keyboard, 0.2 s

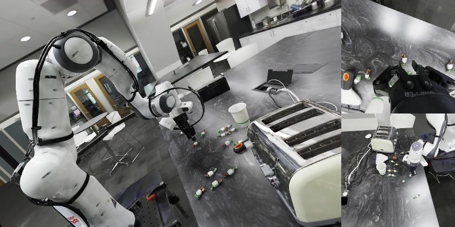R -114 457 810, -2 100 0, -47 -1 88, 42. Camera 512, -17 31 93, 88 47 0

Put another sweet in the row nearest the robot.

> x1
